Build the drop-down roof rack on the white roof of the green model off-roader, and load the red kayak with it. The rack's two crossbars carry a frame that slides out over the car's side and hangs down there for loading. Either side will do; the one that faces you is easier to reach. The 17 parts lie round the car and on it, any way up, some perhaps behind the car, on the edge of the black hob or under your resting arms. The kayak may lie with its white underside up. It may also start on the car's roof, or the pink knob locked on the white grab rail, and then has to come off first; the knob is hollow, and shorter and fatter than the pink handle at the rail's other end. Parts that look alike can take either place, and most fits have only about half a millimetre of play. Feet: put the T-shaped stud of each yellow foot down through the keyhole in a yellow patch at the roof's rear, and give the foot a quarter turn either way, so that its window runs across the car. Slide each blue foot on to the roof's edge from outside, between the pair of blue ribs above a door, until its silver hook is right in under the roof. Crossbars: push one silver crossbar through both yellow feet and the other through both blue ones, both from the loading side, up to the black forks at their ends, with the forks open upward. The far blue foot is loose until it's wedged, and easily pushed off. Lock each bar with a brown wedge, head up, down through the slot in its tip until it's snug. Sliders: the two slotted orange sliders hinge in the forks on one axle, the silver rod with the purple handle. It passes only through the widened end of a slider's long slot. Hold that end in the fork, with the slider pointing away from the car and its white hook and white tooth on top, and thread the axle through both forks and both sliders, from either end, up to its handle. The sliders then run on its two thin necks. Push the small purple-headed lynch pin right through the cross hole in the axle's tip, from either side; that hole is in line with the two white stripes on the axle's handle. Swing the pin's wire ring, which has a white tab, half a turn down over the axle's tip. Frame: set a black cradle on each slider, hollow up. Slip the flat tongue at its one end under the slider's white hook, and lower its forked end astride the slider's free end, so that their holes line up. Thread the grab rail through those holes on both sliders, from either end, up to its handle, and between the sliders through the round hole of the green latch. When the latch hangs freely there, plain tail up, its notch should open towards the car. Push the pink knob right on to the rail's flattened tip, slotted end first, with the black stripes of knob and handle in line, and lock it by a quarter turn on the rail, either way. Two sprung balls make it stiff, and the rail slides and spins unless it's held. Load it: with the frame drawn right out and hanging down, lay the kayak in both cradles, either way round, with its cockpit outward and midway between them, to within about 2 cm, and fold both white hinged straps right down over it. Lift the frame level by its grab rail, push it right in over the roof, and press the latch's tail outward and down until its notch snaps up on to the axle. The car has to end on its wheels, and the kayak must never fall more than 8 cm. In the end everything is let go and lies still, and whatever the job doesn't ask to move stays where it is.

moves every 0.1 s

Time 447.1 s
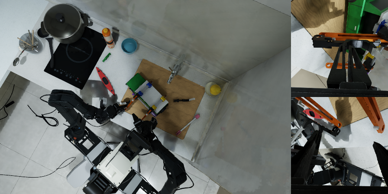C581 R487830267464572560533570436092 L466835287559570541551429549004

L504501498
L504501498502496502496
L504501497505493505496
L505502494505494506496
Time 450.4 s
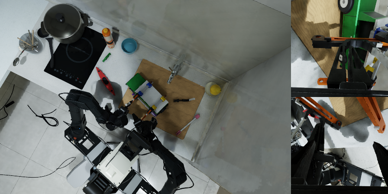C581 R487830267464572560533570436092 L472836288539567564548426548004

L498503499
L498503500
L499503500
L499503500
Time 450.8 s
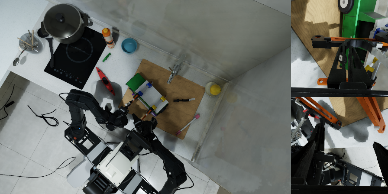C581 R487830267464572560533570436092 L472837288539566564547426548004

L499503500
L499502500
L499502500
hold
hold
L499502500
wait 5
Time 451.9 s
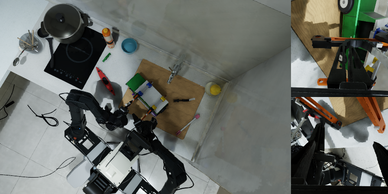C581 R487830267464572560533570436092 L472837288539566564547426548004

R513494499502499498460 L500500500
R527488498503497495460 L500499500500500499496
R533484499503498496460 L500498500
R537485501504498495470 L500499500500500499514
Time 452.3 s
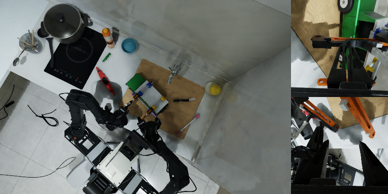C581 R493827266465572559539569439047 L472837288539566564547426548004

R538489502504497493482 L500498500500500499511
R542489504504497493494 L500499500500500500506
R528491504504499496500 L501498501
R529493505504499495500 L498493496
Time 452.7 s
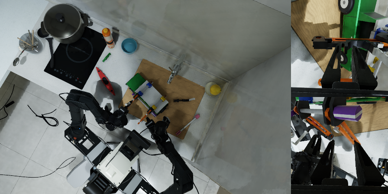C581 R507825267468572561550568446030 L471837288538566564548426548015

R533496505505495492500 L495488491
R542497507505496491500 L494485488
R529496505504498495500 L497489493
R528498506504498494500 L496492497499502505500
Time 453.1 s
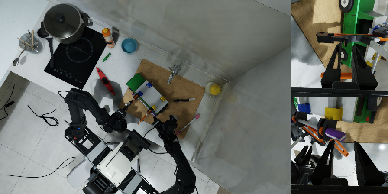C581 R518824269471572563560565454030 L469834285537567564549427548015

R533501507504495491500 L491492499498501510500
R540503509505495490500 L491490498499503513500
R539504510505495491500 L492492500499503514500
R539506511505495490500 L492495502498503514500
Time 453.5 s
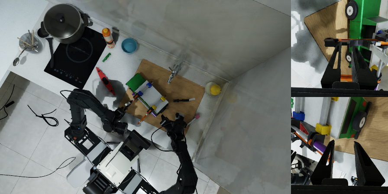C581 R532825272474571566573559465030 L464831285526574561562438549015

R536508511505495490500 L493497504498502512500
R534511511504495490500 L491497505497500512500
R535512512505495490500 L490496506496500513500
R532511512505496491500 L492496505496501512500
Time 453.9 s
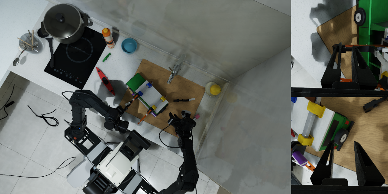C581 R545829276478569568583550476030 L460830286513581557572453550015

R532514513505495490500 L491496505495500511500
R531516514505493489500 L489496506494501513500
R529516513504495491500 L491496506495501511500
R527519514504495491500 L490495507494499509500
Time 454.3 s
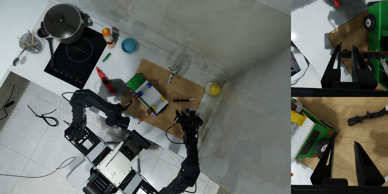C581 R554833281480568571590541486030 L456829288501586551579468552015

R527521516505494490500 L488495507492499510500
R525521514504495491500 L489495507493499509500
R521525515504495491500 L488494507492498508500
R518528518505494490500 L487495507490498508500
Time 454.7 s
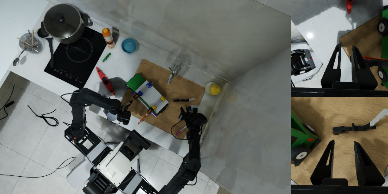C581 R564841288483564575597526499030 L451828290486591539583489555015

R515528517504495492500 L488494508491497506500
R507529514502496494500 L485493510489496506500
R500528514502497495500 L480492511486496506500
R498518509501499497500 L477491514485493503500
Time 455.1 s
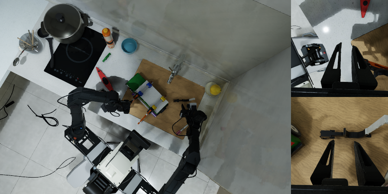C581 R566851293484563576598518505030 L444827293475595520582510557015

R498509503 L476490515484491500500
L474489517486489495500
R502498501 L472488518488488492500
R502498500 L470487518493487488500
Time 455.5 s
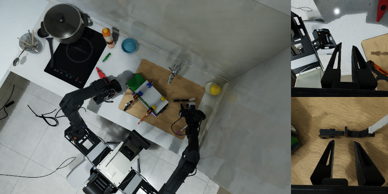C581 R566852293484563576598518505030 L434824298481598493578520560015

R502498500 L470488519498486485500
R502498500 L469488518504485485500
L469489516507486485500
L470490516512487487500
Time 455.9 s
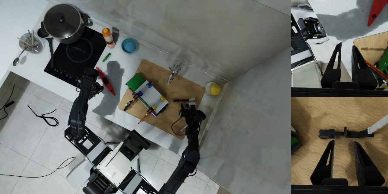C581 R566852294485563576598518505030 L425821304505600493573501569015

L471492516515487488500
L472493513517488491500
L474494511516488493500
L479494509517490495500
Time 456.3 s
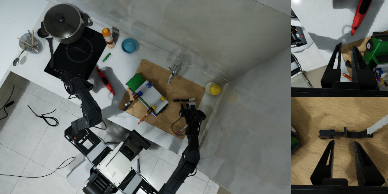C581 R566852294485563576598518505030 L415817310519596519564474573015

L481496508516491496500
L488498504510495498500
L490498503508496499500
L491497504510497500500
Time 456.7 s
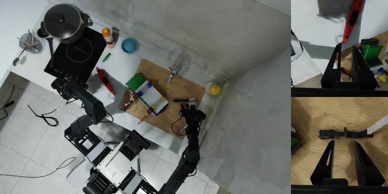C581 R566852294485563576598518505030 L410816313520591536559460570015

L490498504510496500500
L493499503508498500500
L494499503507498501500
L494498503508498502500
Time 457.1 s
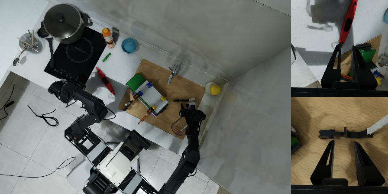C581 R566852294485563576598518505030 L407815314519586547556451567015

L493497503509499502500
L493497503510499503500
L495499502506498502500
hold
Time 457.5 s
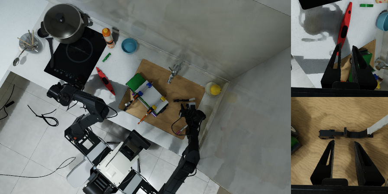C581 R566852294485563576598518505030 L405815315516582555556446563015

hold
hold
hold
hold
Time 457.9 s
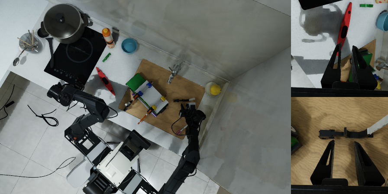C581 R566852294485563576598518505030 L405815315516582556556446563015

hold
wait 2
R500505507499500501493
R500509512499500502493
R500512513
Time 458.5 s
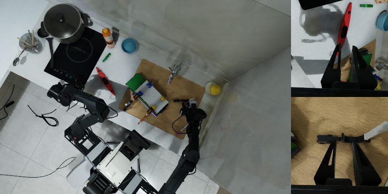C581 R567852297485562577598517505024 L405815315516582556556446563014

R496516510
R496513508
R496511507
R497509506
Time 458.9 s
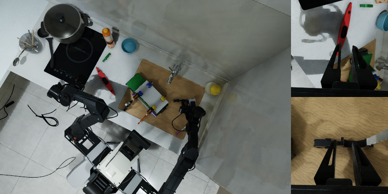C581 R567855300484562577598518505024 L405815315516582556556446563014

R497508504
R497508504
R497508505
R497508504
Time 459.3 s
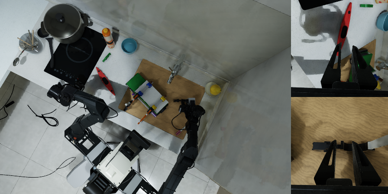C581 R566856302484562577598518505024 L405815315516582556556446563014

R497507502498500501477
R498505500498500501477
R498503500499500501491
R498503500
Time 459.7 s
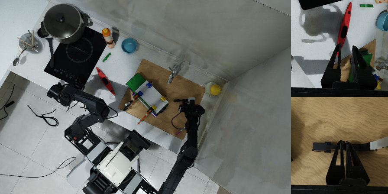C581 R566857302484563576598518505004 L405815315516582556556446563014

R498503500
R498503500
R498503500
R498503499
R498503499
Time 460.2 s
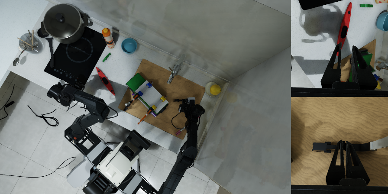C581 R566857302484563576598519505004 L405815315516582556556446563014

hold
hold
R500490497500499500497 L505502497500508501540
R501479495 L510505494500516503540
R499479481503495496497 L511506493500515502540
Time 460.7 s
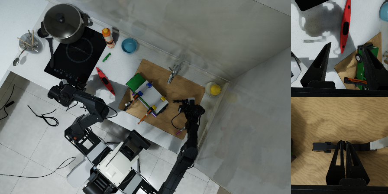C581 R565856301483565574598520505004 L407815314519582554566448554048

R498479471507492492497 L510506493500514502540
R500484472505494494497 L507504495500510501531
R492487476506493493497 L507504495500511501514
R481489479509490491497 L509505494501514502500
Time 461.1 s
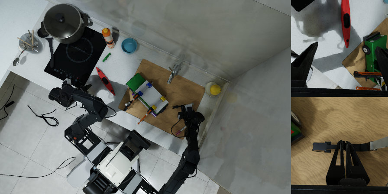C581 R562853290480560577598508519004 L411817312526582551579452537091

R481491483506492494497 L507504495500509500500
R479491485506492494497 L507504495500510500500
R475489484509490491497 L508505494501514502500
R477489486507492494497 L507504495500510501500
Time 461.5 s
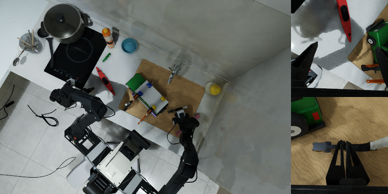C581 R552853284476557579595497532004 L413819310532582548586454522092

R476490485506493494497 L507504495500510501500
R474489484508491491497 L509504494502514502500
R476489486507492493497 L508504495501511501500
R476489485507493494497 L507504495501510500500
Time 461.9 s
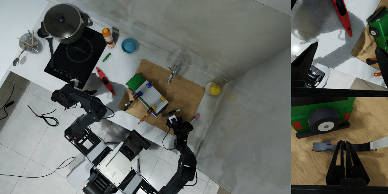C581 R541851278471553580589485542004 L416820308537582544590456506092

R474488484509493492497 L508504494502513501500
R474488484508493493497 L508504495501511500500
R474488484508493493497 L508504495502511501500
R474486483509493492497 L508504495503513502500
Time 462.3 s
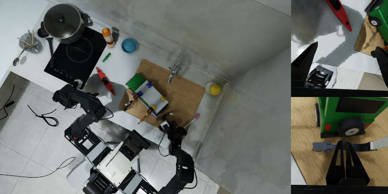C581 R530848272468547582582471549004 L419822306542581540590458490092

R474487483508493493497 L507504495503512501500
R474486483508493493497 L507503495503513501500
R473485482509493492497 L508504495503513501500
R474485483508493493497 L508504495502511501500
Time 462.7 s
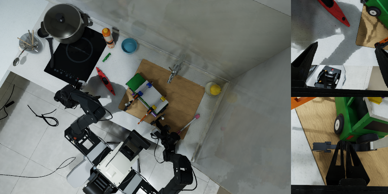C581 R520845266464543583574460554004 L422823304547581536588461474092

R474485483509494493497 L508504495503512501500
R474483483510494493497 L509504495504514501500
R475484483509493494497 L508503495504513500500
R475484485509493493497 L508503494504513500500
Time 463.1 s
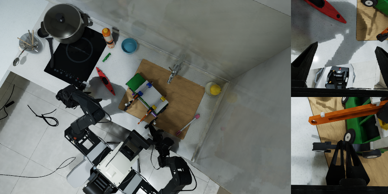C581 R508841259459538583563445556004 L425825302552579532582465454092

R473482486510494492497 L508504494503513500500
R474483488509494494497 L508504495503512500500
R472484494509494495497 L508504495505513500500
R470484501510495493497 L509504493506515500500
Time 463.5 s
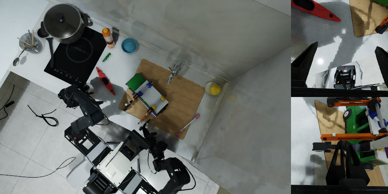C581 R499835255456532584554434553004 L428826301557578527574467441092

R474487502507495495497 L508503494504512500500
R487497507504497498497 L508504494504513500500
R499503515503500499497 L510505493506517500500
R502504512 L512505492507518499500
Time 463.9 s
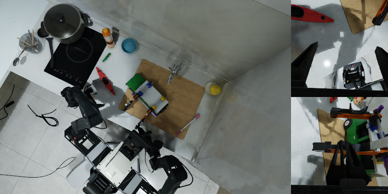C581 R491835258453530583548429552004 L431828298562576520558472424092

R503500505 L512505491508518499500
R502497502 L512505491508519499500
R503496502 L512505491508519498500
R503497502 L512505491508519497500
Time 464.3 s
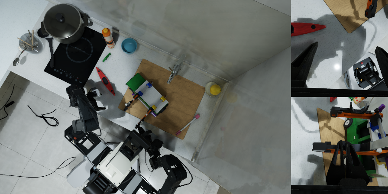C581 R491835258453530583548429552004 L436830295568573512536481409092

R503496502 L512505491508518497500
R502497501 L512505491509518498500
R501498501 L512505491509518497500
R501498501 L512505490509519497500
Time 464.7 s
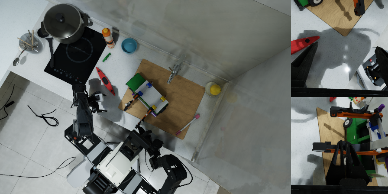C581 R491835258453530583547429552004 L440832293572569504515490402092

L511506490509518496500
L511505491509518495500
L511505491509518495500
L511506491509517495500
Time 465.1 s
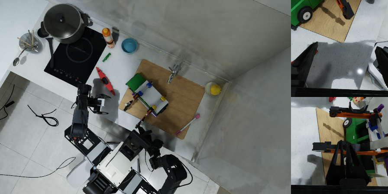C581 R491835258453529584547429551004 L445834289576564494488505401092

L511507491509517495500
L511506491509517495500
L511506491508516494500
L510507491508516493500
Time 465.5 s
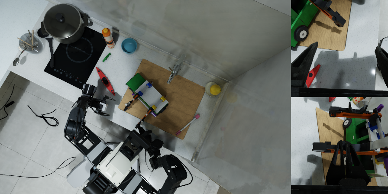C581 R492835258454529584547428551004 L450836286579559484466520408092

L510507491508516493500
L510507492508515493500
L511507492508515493500
L511508491507515493500
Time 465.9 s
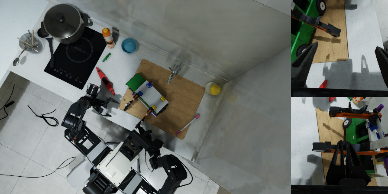C581 R492835258454529584547428551004 L454838283581554475451537421092

L511507491508515492500
L510508491508515492500
L510508491507515491500
L510508491507514491500
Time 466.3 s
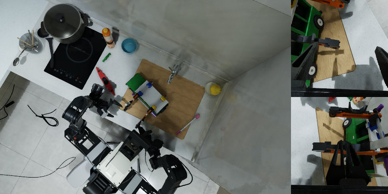C581 R492835258454529584547428551004 L458840280581548466442552437092

L510508492507513491500
L510508492506513492500
L508507493505511493500
L507506495504508494500
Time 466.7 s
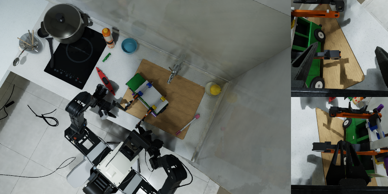C581 R492835258454529584547428551004 L462842277579542456440566454092

L504504498502504497500
L504504497502505497500
L505503496504507495500
L506504496504507494500
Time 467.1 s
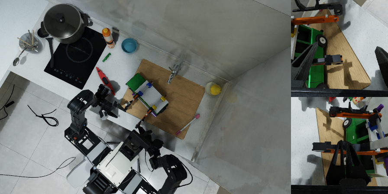C581 R492835258454529584547428551004 L463843276578539452441572463092

L506504496503506495500
L504504498501504498500
L502502499
hold
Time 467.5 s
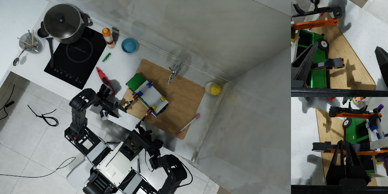C581 R492835258454529584547428551004 L465844275578538450442575467092

hold
hold
R500497498501501501497
R500493496502503502497
R500495497
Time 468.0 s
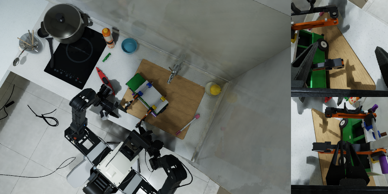C581 R492833259455526586550428548004 L465844275577538449442574467092

R498499497
hold
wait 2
R499501498
hold
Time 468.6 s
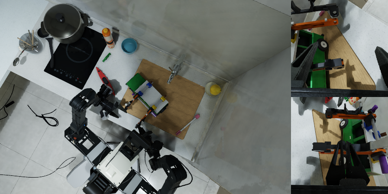C581 R492833258455526586550428548004 L465844275577538449442574467092

hold
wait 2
R500502500499499500497
R500504499
R500503500
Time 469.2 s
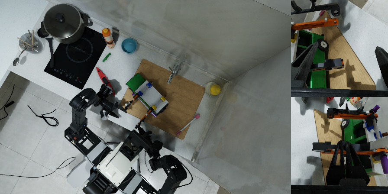C581 R492833258455527585550428549004 L465844275577538449442574467092

hold
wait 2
R501501502
R502502503
R502504502
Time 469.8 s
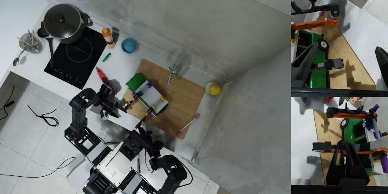C581 R492833258455527585550428549004 L465844275577538449442574467092

R501504502
R501505502
R502504503
R500503504
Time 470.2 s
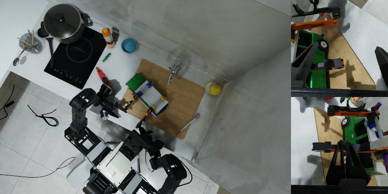C581 R493835259455527585550429549004 L465844275577538449442574467092

R498501504
R497501503499501499497
R497501504
R496501504497504497497
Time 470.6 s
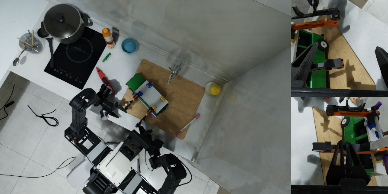C581 R492835260456528585550428549004 L465844275577538449442574467092

R498501504495507495497
R496499503495507495497
R496500503495507495497
R496500503495507495497
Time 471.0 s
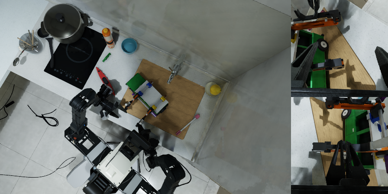C581 R492836261469538587550428549004 L465844275577538449442574467092

R496501503495507495497
R497500502497504497497
R497499501
hold
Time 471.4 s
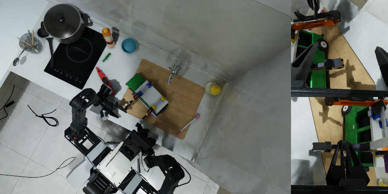C581 R491836262475542587550428549004 L465844275577538449442574467092

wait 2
R500501503498502498497
R500502504496504496497
R501500505496503500497
R501499505495502505497
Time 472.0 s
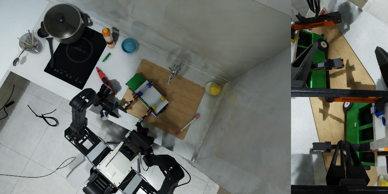C581 R491837263479547586550430551004 L465844275577538449442574467092

R502499503497501504497
R503496503
R502498501
R502498501
